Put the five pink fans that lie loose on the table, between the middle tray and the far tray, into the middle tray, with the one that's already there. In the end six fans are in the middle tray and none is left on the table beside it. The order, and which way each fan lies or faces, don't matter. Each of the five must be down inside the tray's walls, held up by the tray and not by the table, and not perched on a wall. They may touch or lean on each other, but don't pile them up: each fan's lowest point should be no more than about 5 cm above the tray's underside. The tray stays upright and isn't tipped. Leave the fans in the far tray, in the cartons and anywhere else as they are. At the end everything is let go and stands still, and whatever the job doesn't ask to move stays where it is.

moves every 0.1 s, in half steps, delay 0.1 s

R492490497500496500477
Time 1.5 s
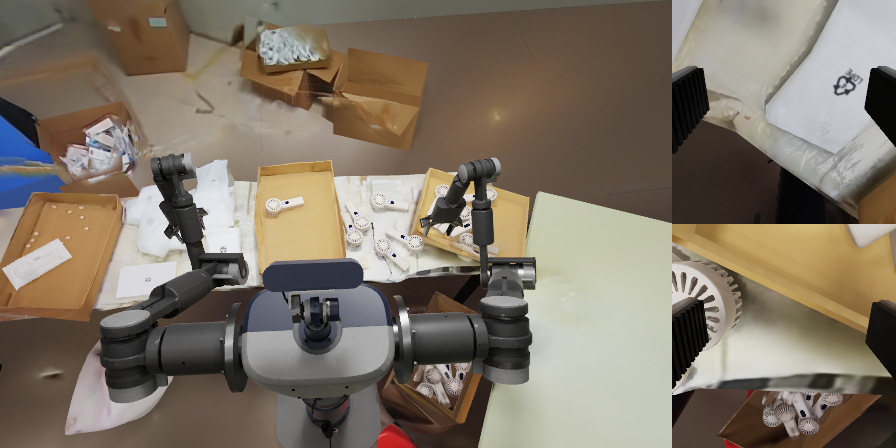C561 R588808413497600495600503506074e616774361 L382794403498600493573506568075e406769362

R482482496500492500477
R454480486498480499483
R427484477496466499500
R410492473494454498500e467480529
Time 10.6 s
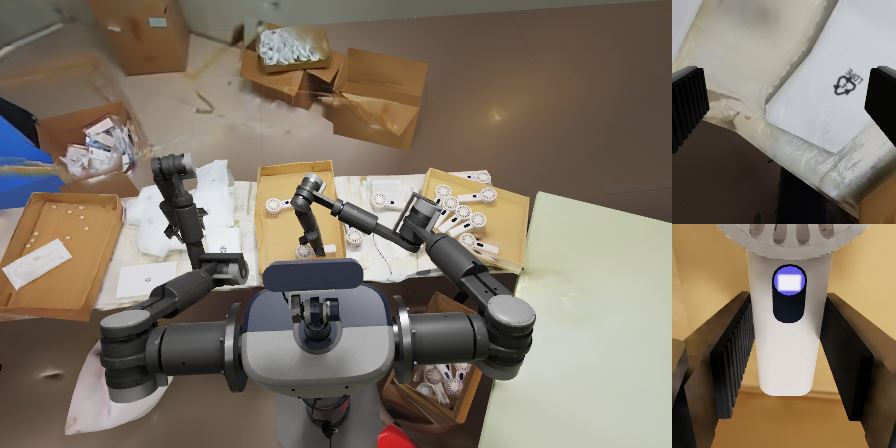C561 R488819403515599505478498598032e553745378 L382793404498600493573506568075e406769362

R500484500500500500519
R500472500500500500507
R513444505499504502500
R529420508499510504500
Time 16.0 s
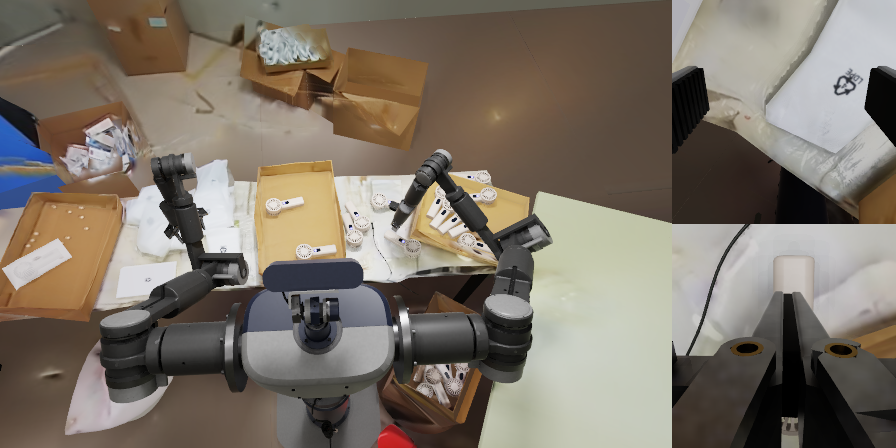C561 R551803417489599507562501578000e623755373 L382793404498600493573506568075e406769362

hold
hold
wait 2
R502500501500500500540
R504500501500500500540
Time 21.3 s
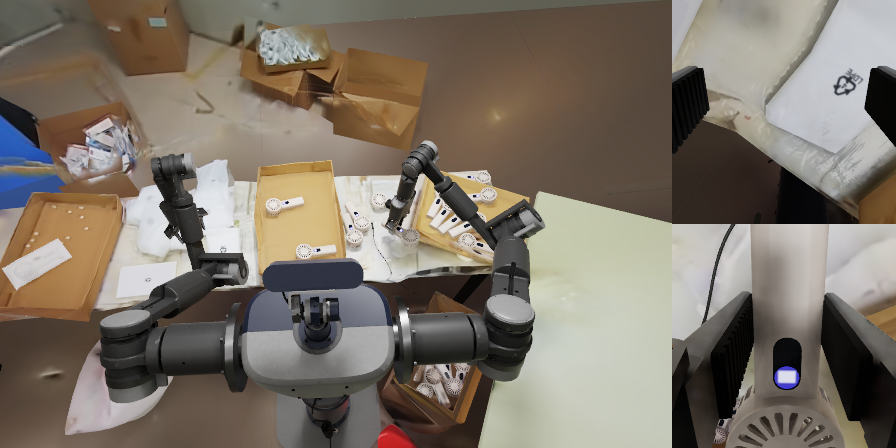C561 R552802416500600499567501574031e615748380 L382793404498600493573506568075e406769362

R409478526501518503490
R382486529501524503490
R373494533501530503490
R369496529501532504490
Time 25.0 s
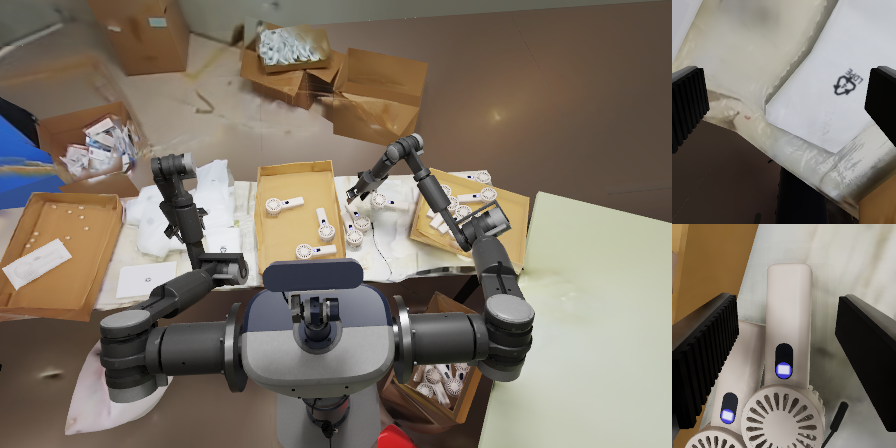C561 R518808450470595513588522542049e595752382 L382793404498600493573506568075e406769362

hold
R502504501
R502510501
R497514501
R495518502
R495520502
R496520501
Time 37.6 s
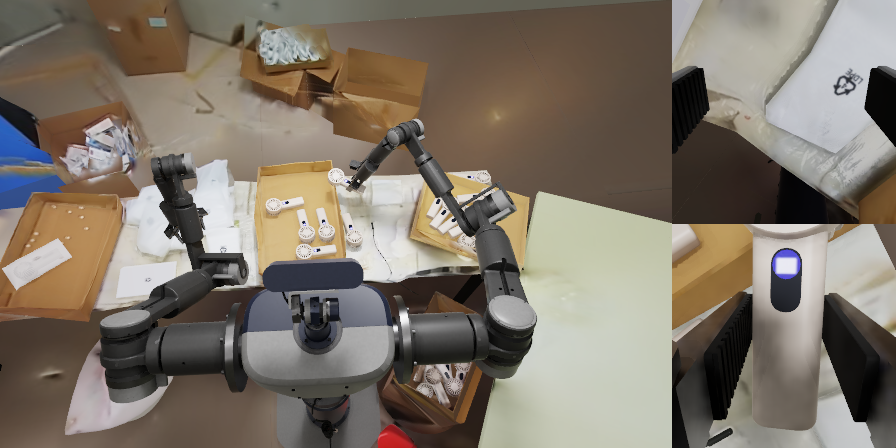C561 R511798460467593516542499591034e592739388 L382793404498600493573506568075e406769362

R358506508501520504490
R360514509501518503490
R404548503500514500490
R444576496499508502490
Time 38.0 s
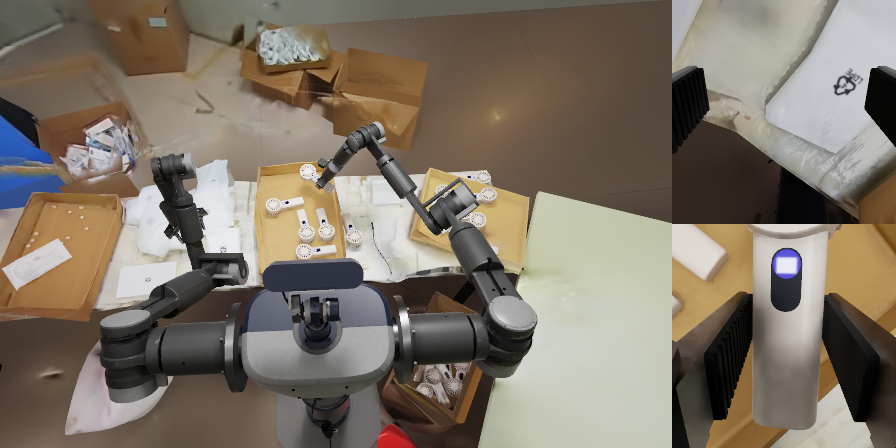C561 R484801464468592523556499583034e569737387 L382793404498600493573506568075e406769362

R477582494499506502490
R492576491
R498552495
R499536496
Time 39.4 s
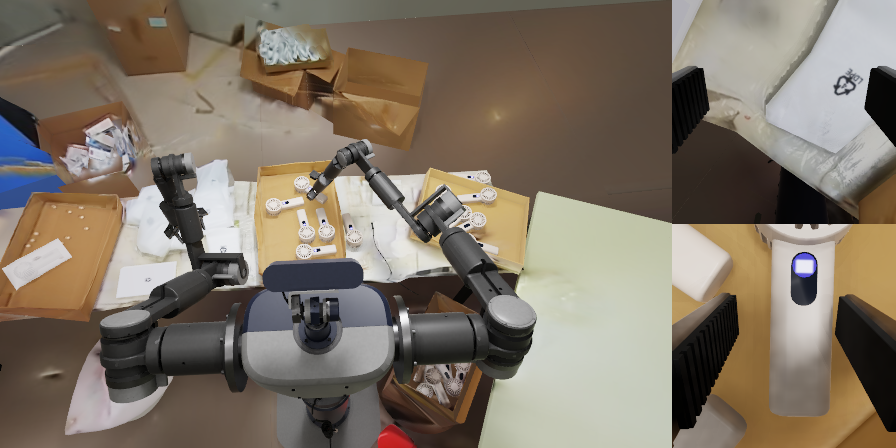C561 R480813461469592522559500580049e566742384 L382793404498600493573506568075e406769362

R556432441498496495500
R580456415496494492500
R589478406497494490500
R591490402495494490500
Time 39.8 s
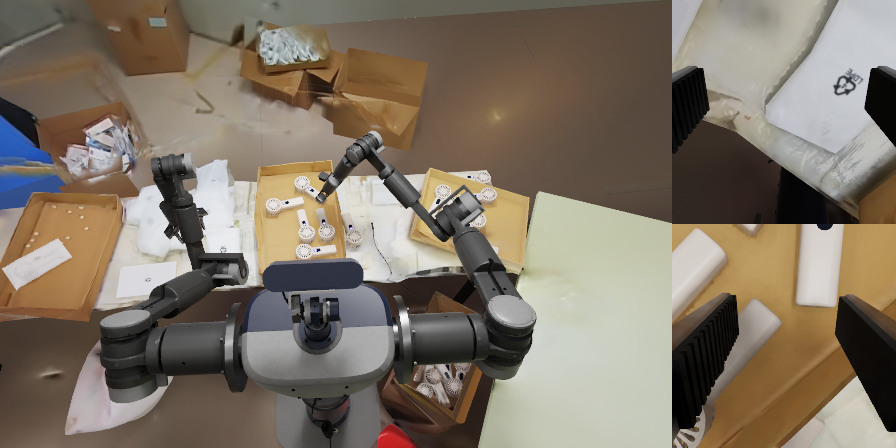C561 R493801444473594519557500582049e581745385 L382793404498600493573506568075e406769362

R589498400494494492500
R589500400494494492500
R585512406496496492500
R575522416498496493500
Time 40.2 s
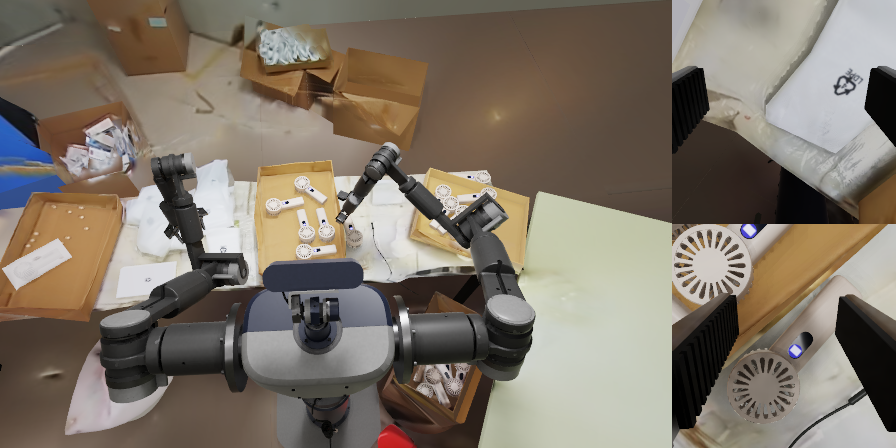C561 R509800425477596514554500584049e595750383 L382793404498600493573506568075e406769362

R547532449e540532476
R525536477e522526480
R510522491
R505508498
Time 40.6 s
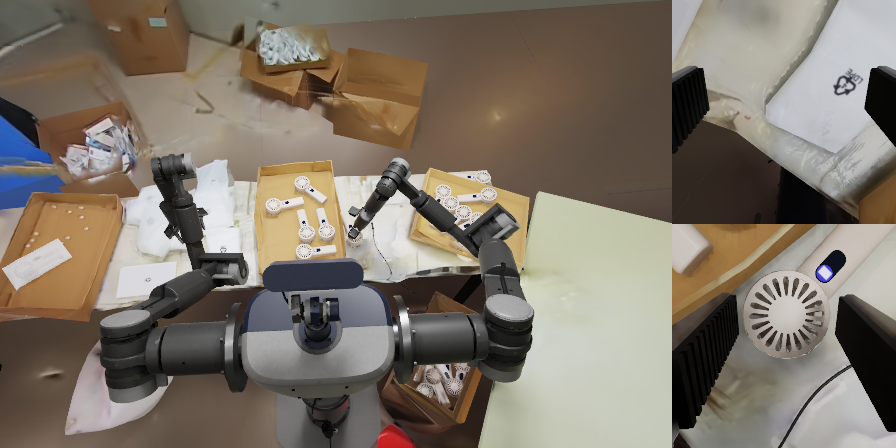C561 R517806415479597513552500585049e604755379 L382793404498600493573506568075e406769362

hold
hold
R503502510499498502500
R507504522501494503500
R513522530504486508500
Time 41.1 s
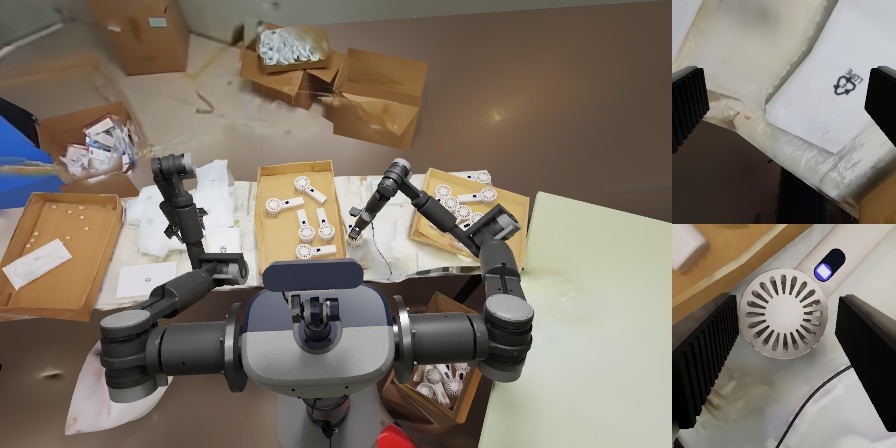C561 R517807417478597513551500586049e606756378 L382793404498600493573506568075e406769362

R512536532506480513500
R516538520505488510500
R512532508502492507500
R506526502501494504500
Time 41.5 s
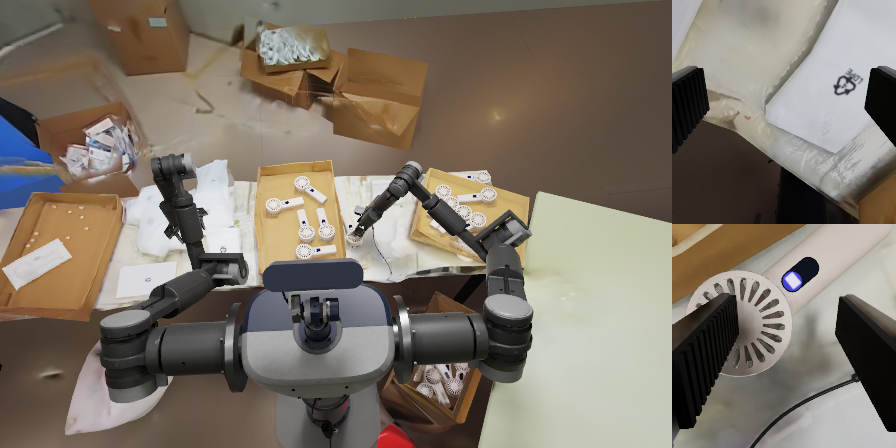C561 R519812422469594514540500592049e612758375 L382793404498600493573506568075e406769362

R502524501501496503500
R502524501
R503522499
R500500500500500500500
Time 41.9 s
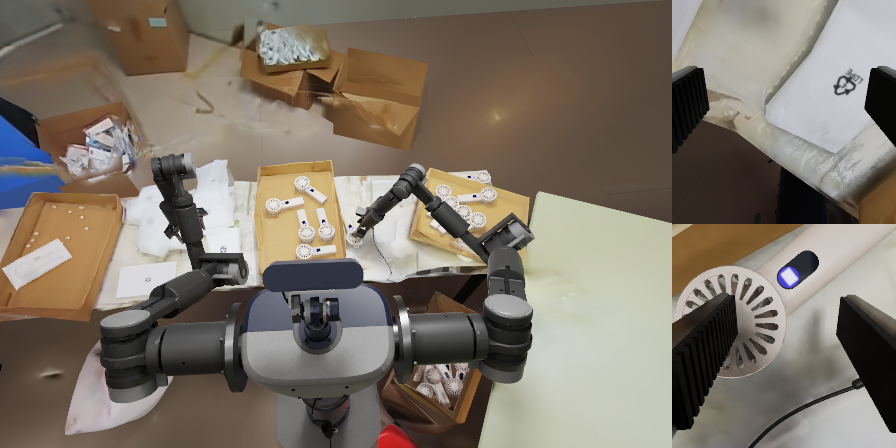C561 R519814423466593514538500592051e614760373 L382793404498600493573506568075e406769362

R500500500500500500500
R508514494
R501496496
R504502493
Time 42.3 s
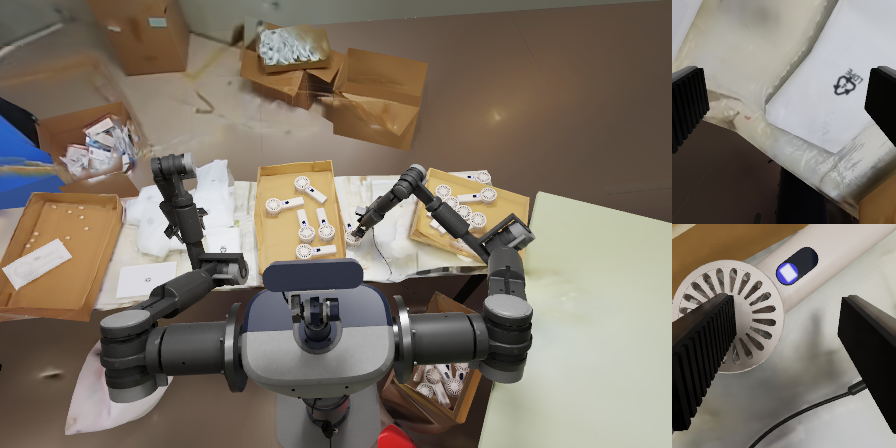C561 R519814423466593514538499592051e615760373 L382793404498600493573506568075e406769362

R501494496
hold
hold
hold
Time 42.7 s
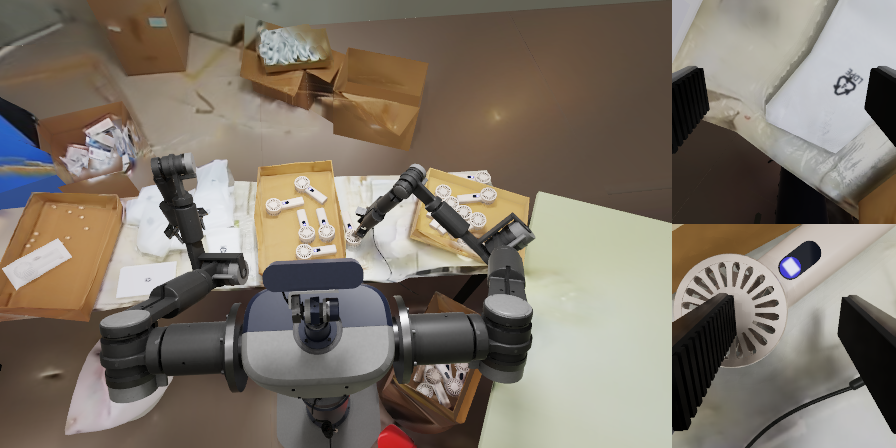C561 R519814422467593514538499593051e615760373 L382793404498600493573506568075e406769362

R500492500500500500519
R500486500500500500519
R498470495498506495515
R495460490495512490505
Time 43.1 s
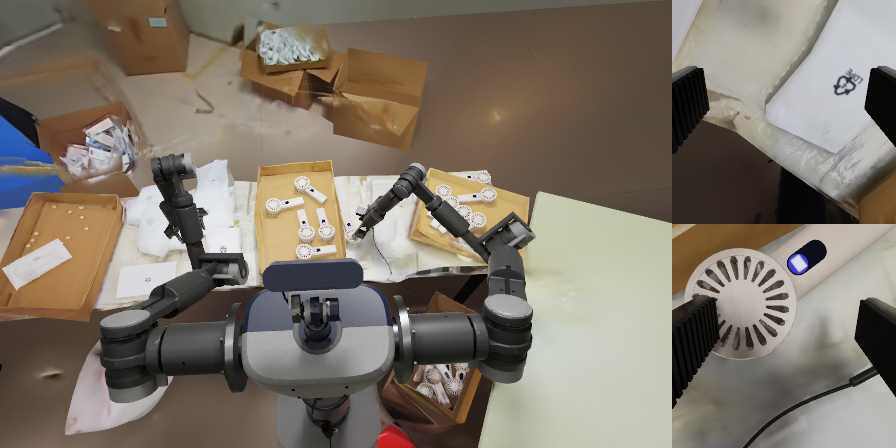C561 R520812422469594513539500592067e614759374 L382793404498600493573506568075e406769362

R484464478496514488500
R482476466494516487500
R483486471494510492500
R485492482
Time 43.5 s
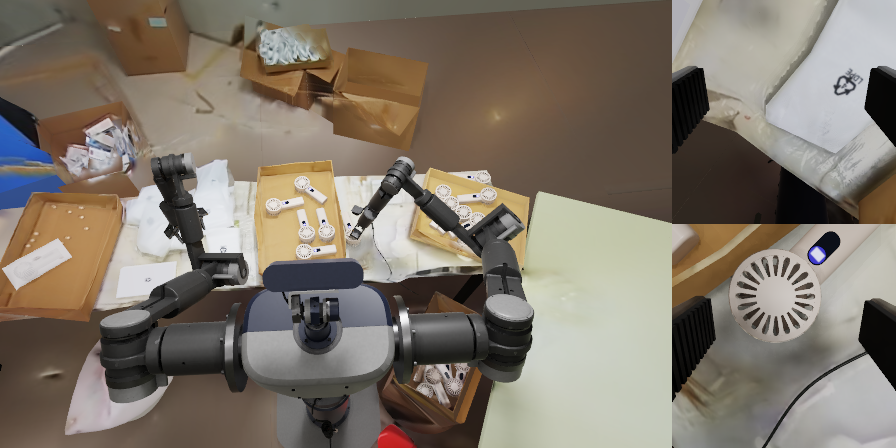C561 R518807417478597512550501587069e606755378 L382793404498600493573506568075e406769362

R492498491
hold
hold
hold
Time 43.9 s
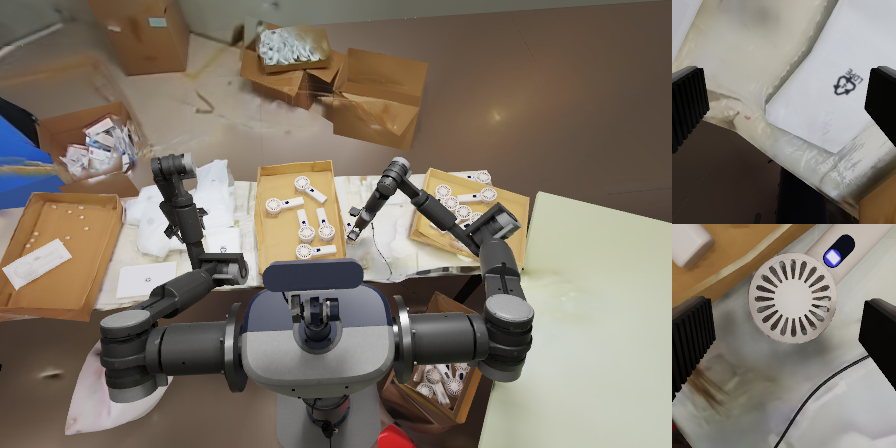C561 R517806415479597512550501587069e604755379 L382793404498600493573506568075e406769362

R499510504
R495518509
R496534507
R497550503
R501542498
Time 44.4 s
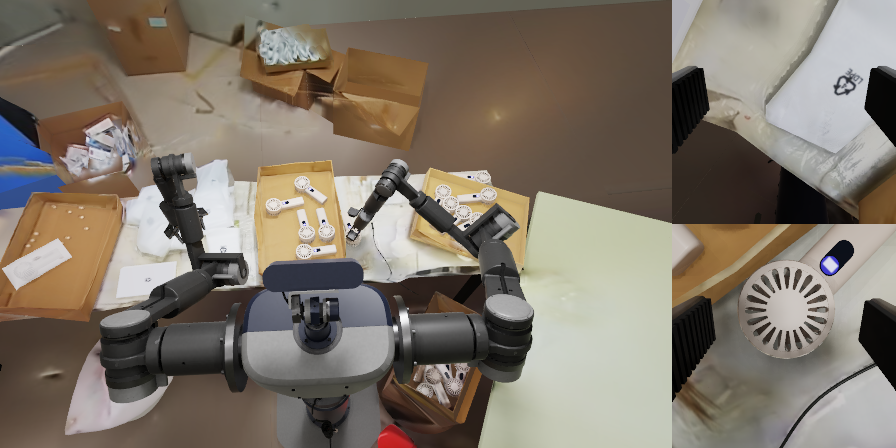C561 R516809417479597512550500586070e604756378 L382793404498600493573506568075e406769362

R500500500
R500500500500500500500
R495492509
R499490504
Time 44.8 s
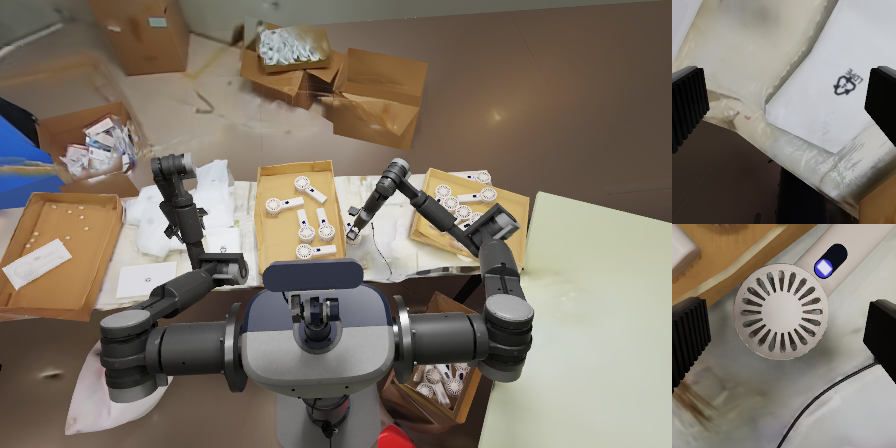C561 R516809418479597513551500586072e604756379 L382793404498600493573506568075e406769362

hold
hold
hold
R506500496
R509500492
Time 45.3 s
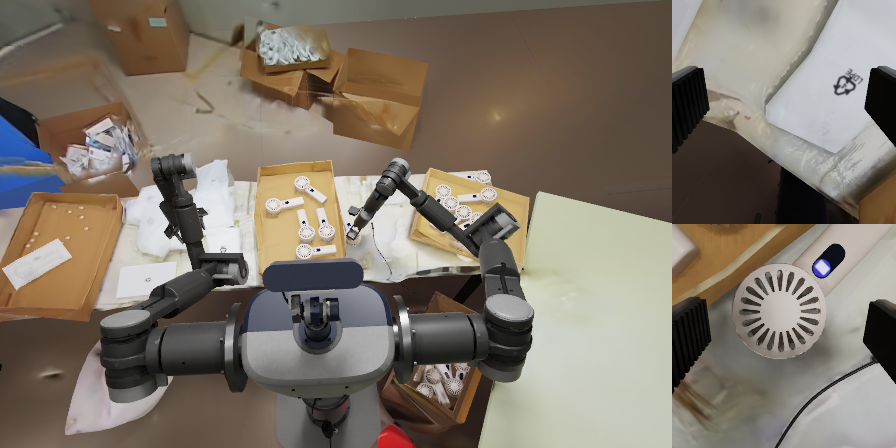C561 R516808418479597513550499586072e605756379 L382793404498600493573506568075e406769362

R515510488498496499500
R520518484
R511528491
R498534499
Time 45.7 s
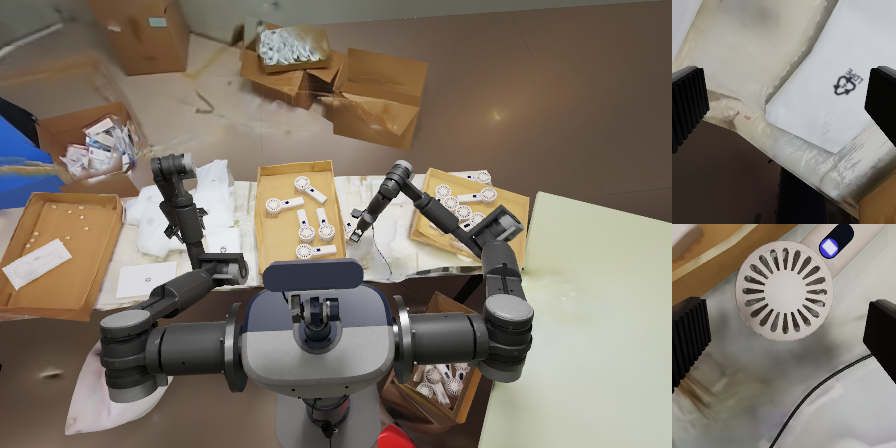C561 R519810416478597512549500587072e607756377 L382793404498600493573506568075e406769362

R494530500
R496526501
R495524502e497498501
R493522502e497498501
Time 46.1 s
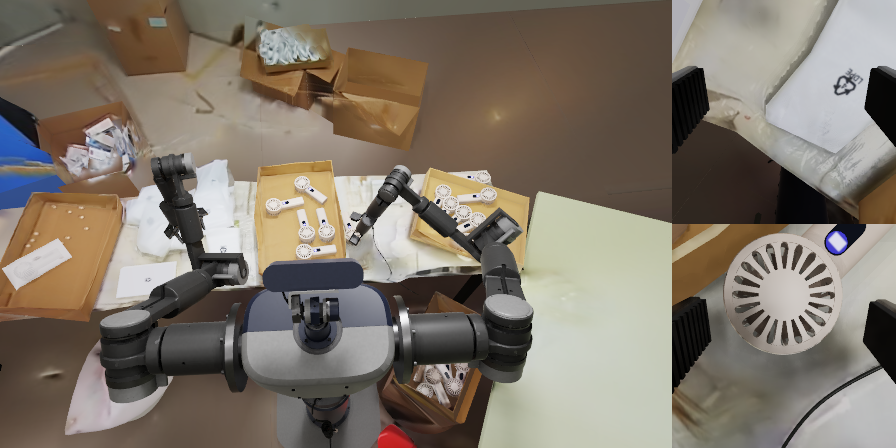C561 R518816416478597512549500587072e607759376 L382793404498600493573506568075e406769362

R495522502
R495522502
R496518501
R496514501
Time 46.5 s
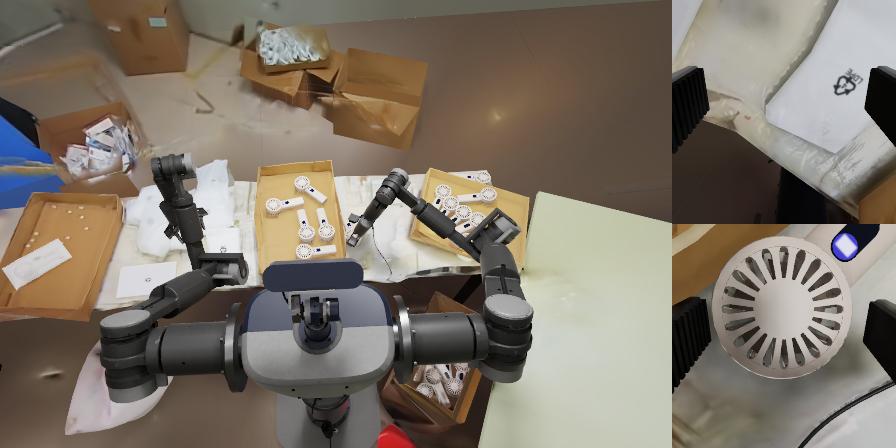C561 R517820417478597512549500587072e607759376 L382793404498600493573506568075e406769362

R498508499
hold
hold
hold
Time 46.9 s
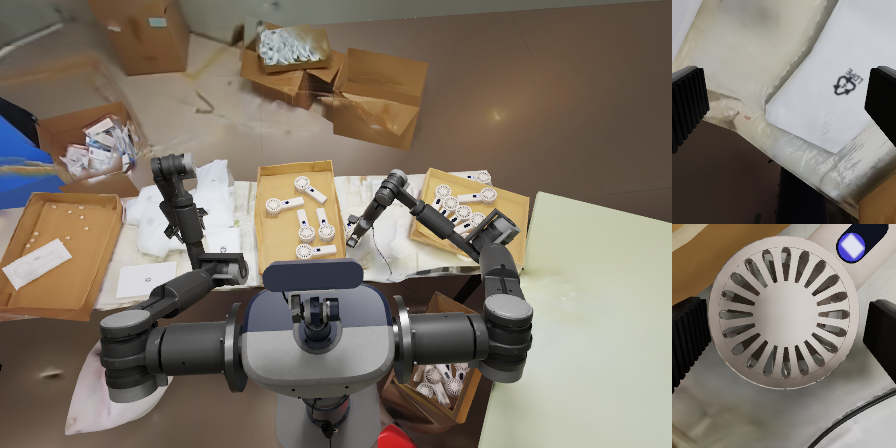C561 R516821417478597512549500587072e606760375 L382793404498600493573506568075e406769362

R500502500501498498460
R500502500501498498460
R498500499500500500460
R500500500500500500460
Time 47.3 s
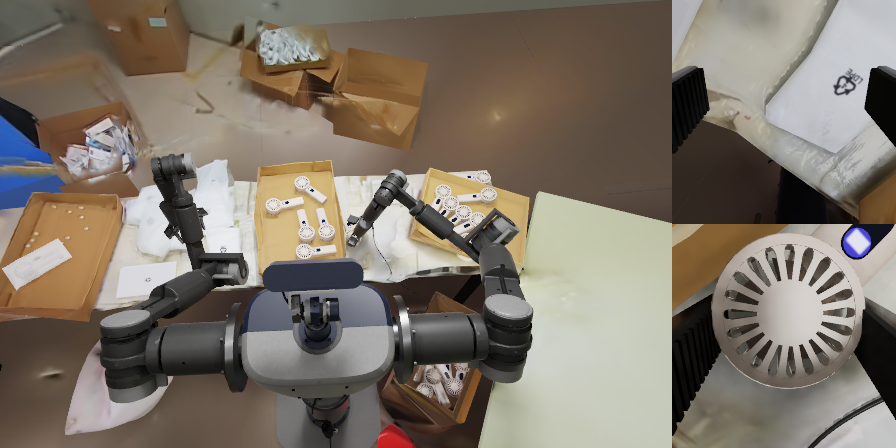C561 R517821417479597512549500587057e606760375 L382793404498600493573506568075e406769362

R500500500500500500460
R500500500500500500460
R502490501
R504482501
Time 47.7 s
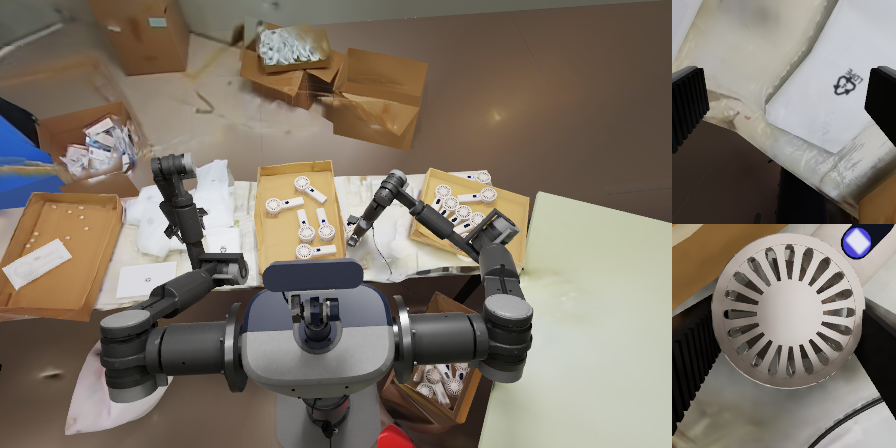C561 R517821417479597512549500587057e606759376 L382793404498600493573506568075e406769362

R508462503
R512442502
R511434506
R508436507
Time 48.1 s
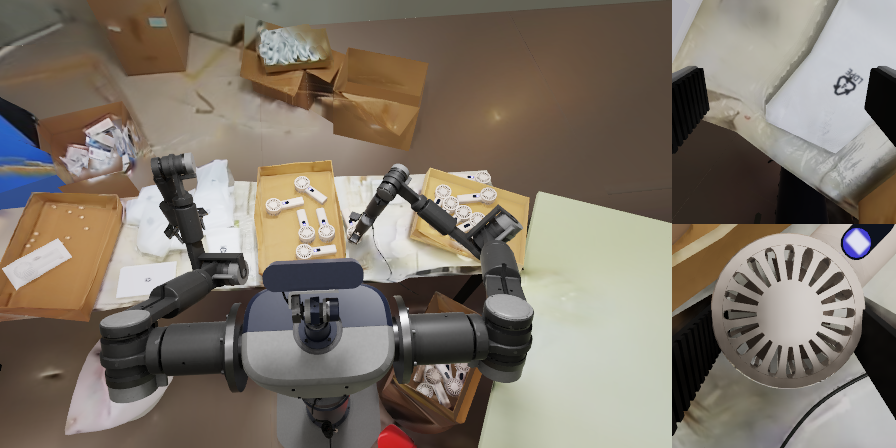C561 R519811416479597511548500588057e607756378 L382793404498600493573506568075e406769362

R502452505
R496468505502498501490
R495486502
R499496502
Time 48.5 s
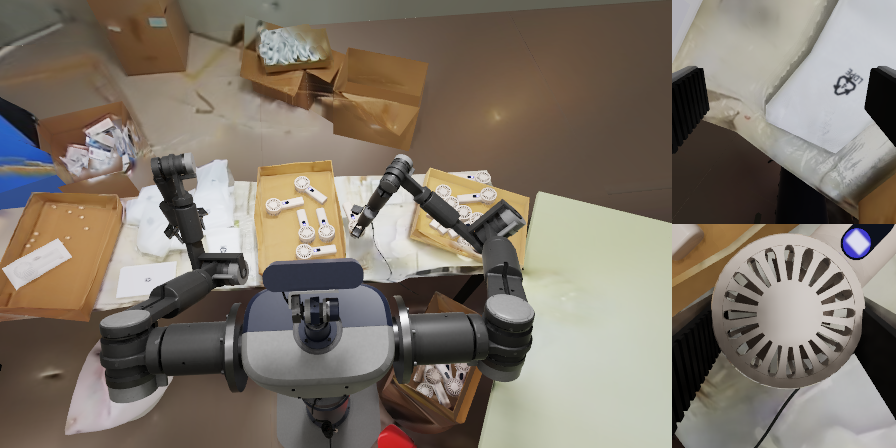C561 R519805417479597512548500588057e607752380 L382793404498600493573506568075e406769362

hold
hold
R492486499
R485472499
R444468496499494502490
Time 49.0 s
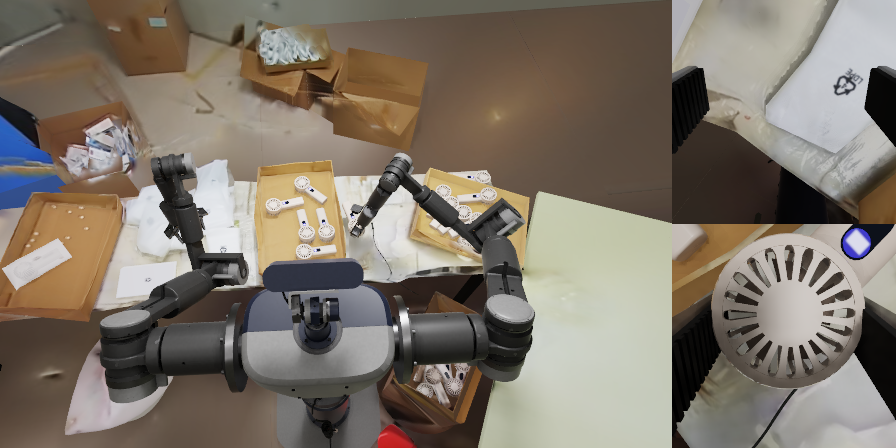C561 R518803417480597512547499588057e604751381 L382793404498600493573506568075e406769362

R406472491499490502490
R380484486500488500490
R364496483500484500490
R358504481500482500490
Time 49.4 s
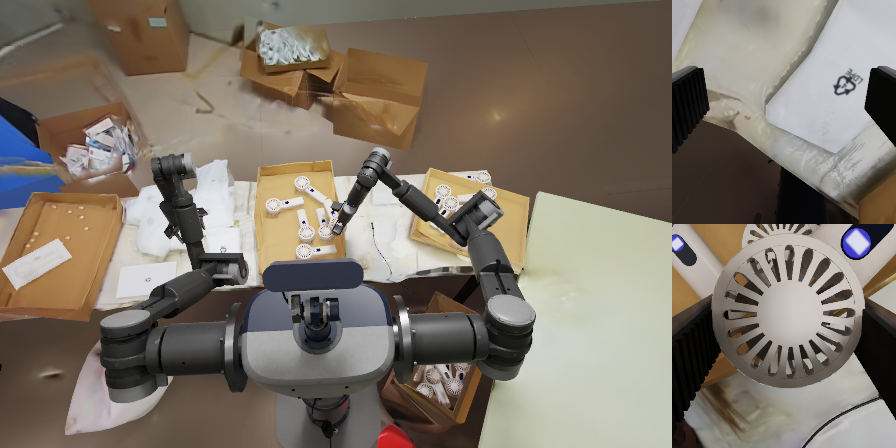C561 R496799415478597510540500592057e585747384 L382793404498600493573506568075e406769362

R363510481500484500490
R364522479499484502490
R365532479499484502490
R396546481498488499490
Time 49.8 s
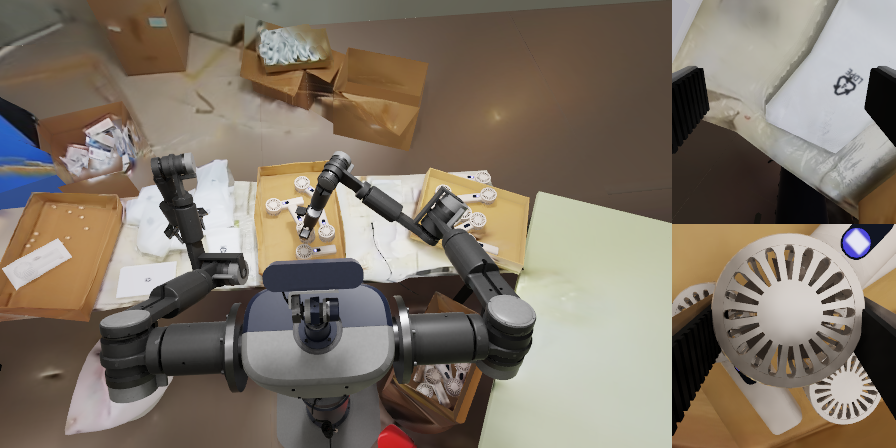C561 R468804413476597507530500596057e564745382 L382793404498600493573506568075e406769362

R427556484498492499490
R460562488
R484564490
R498548495
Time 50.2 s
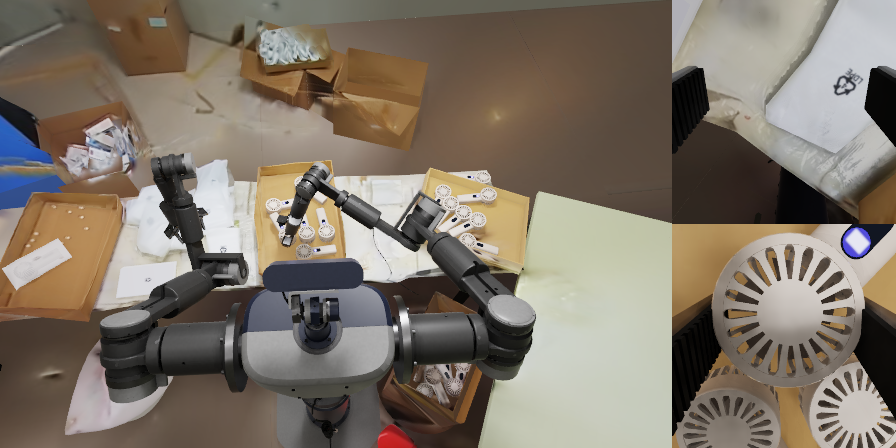C561 R458814412476597507526500597057e553745378 L382793404498600493573506568075e406769362

R499532496
R499516497
R501506498
hold
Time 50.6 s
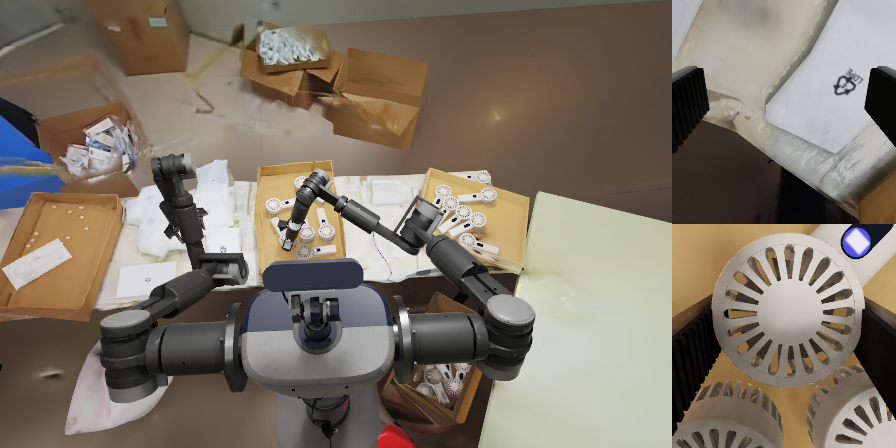C561 R458820411476597506526500597057e553748377 L382793404498600493573506568075e406769362

hold
hold
R500498500500498500515
R500496500500498500515
R500484500500500500514
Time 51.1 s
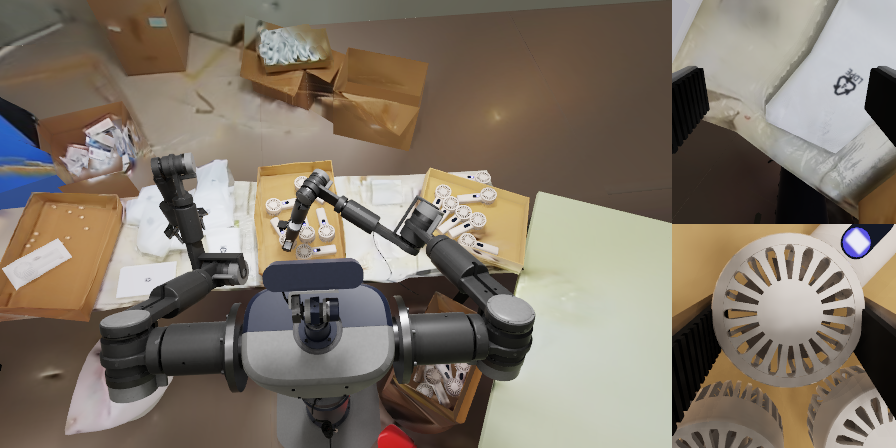C561 R458820411476597506525500597061e553747377 L382793404498600493573506568075e406769362

R500472500500500500506
R507436504
R517404506501500498500
R553404518501500496500
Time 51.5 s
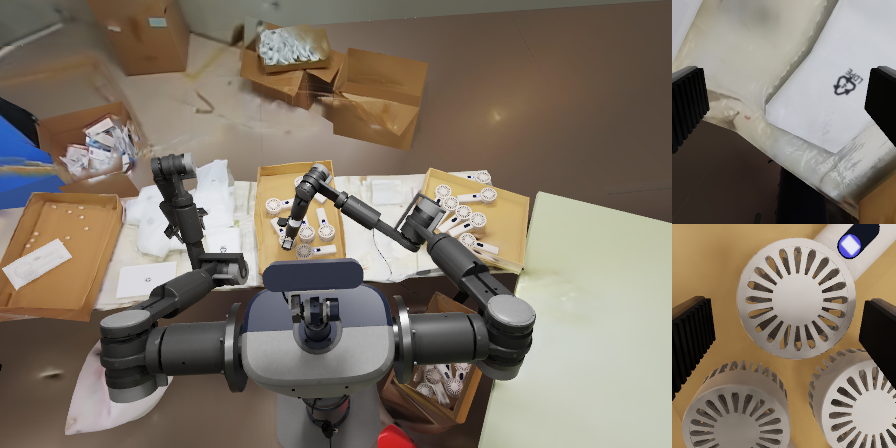C561 R460808410478597505525501597069e555744380 L382793404498600493573506568075e406769362

R586412525500500494500
R615438535500502494500
R622460538500502494500
R627474537501502492500
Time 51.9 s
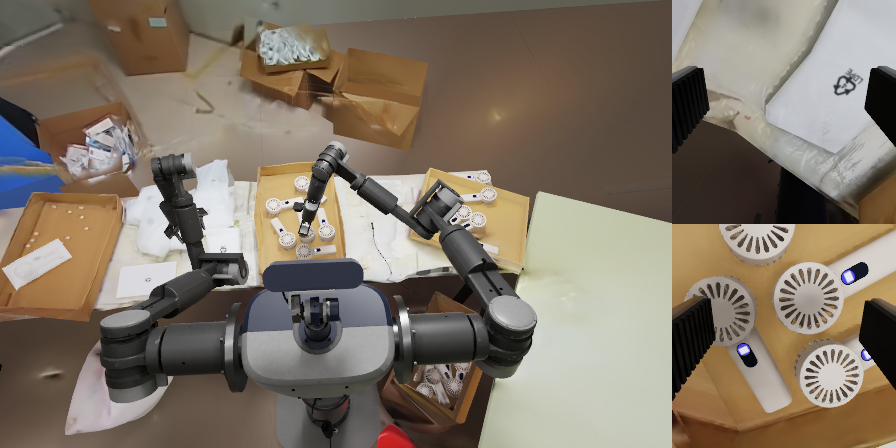C561 R481794415482598504524501597069e567738386 L382793404498600493573506568075e406769362

R634484535499502491500
R636492536499502491500
R636496536498504493500
R624500532500502494500
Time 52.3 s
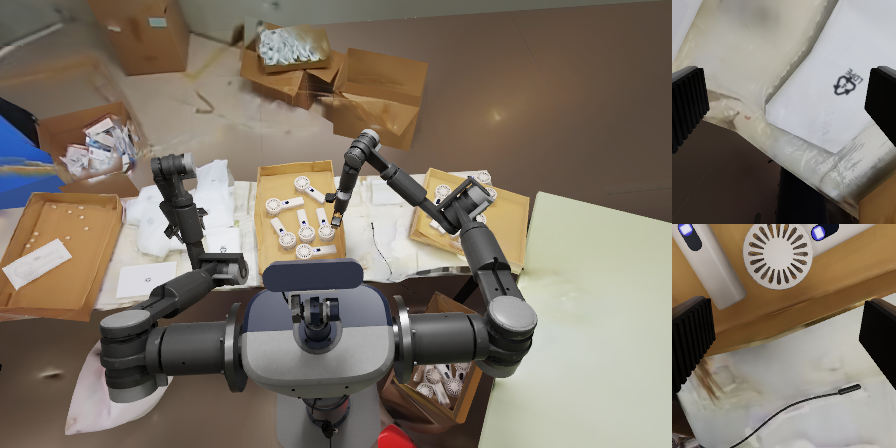C561 R505792420487599503524501597069e583738389 L382793404498600493573506568075e406769362

R617502529
R582500520499502497500
R554500514
R523500506
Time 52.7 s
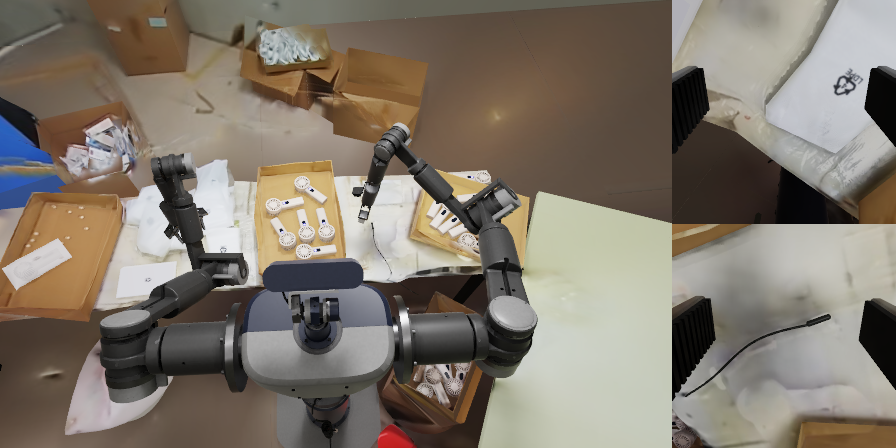C561 R524791425490599502525500597069e598737388 L382793404498600493573506568075e406769362

R509500503
hold
hold
hold
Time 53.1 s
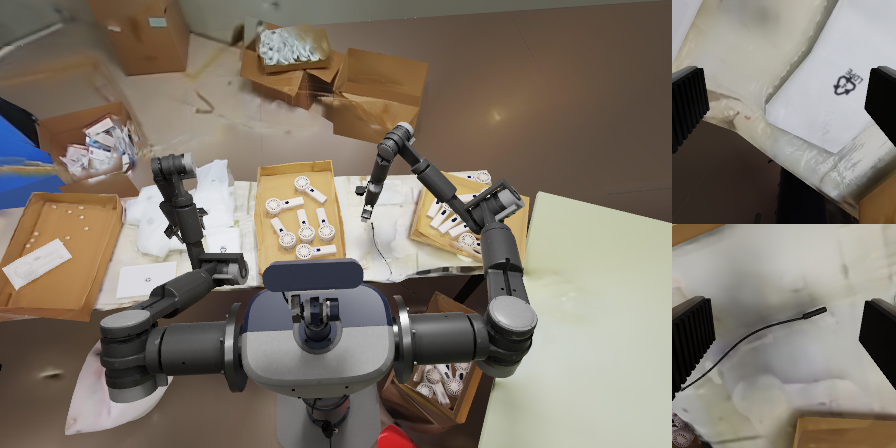C561 R526791426490599503525500597069e600737388 L382793404498600493573506568075e406769362

hold
hold
hold
hold
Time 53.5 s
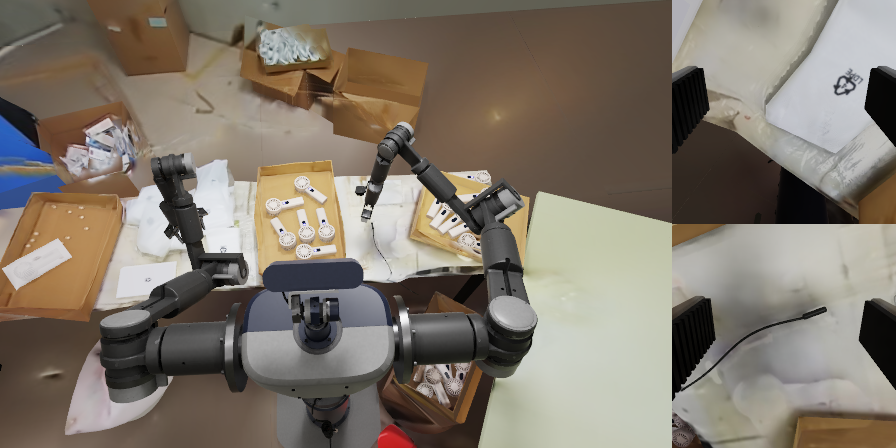C561 R526791426490599503525500597069e600737388 L382793404498600493573506568075e406769362

hold
hold
hold
hold
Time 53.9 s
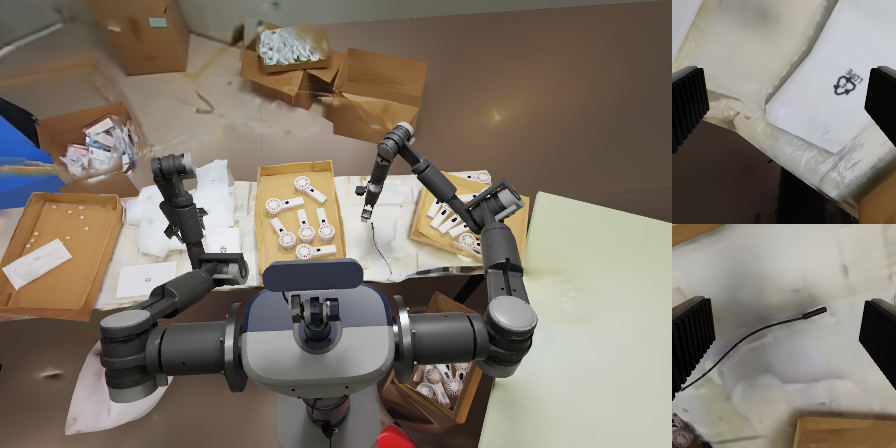C561 R526791426490599502525500597069e600737388 L382793404498600493573506568075e406769362

hold
hold
hold
hold
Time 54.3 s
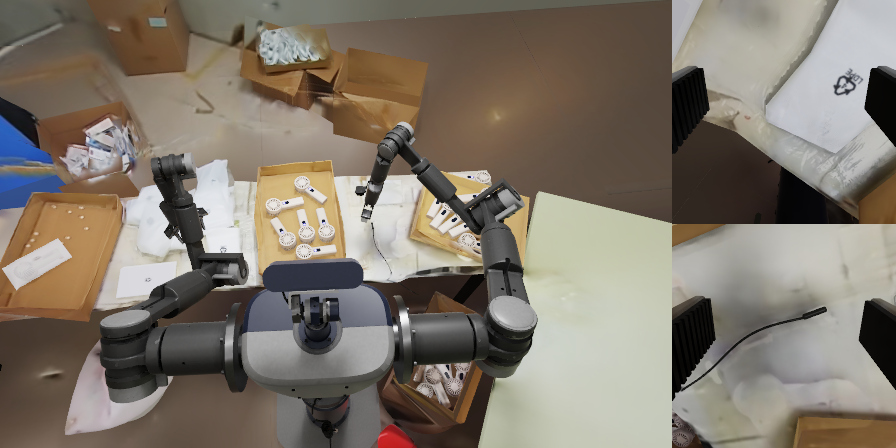C561 R526791426490599502525500597069e600737388 L382793404498600493573506568075e406769362

done
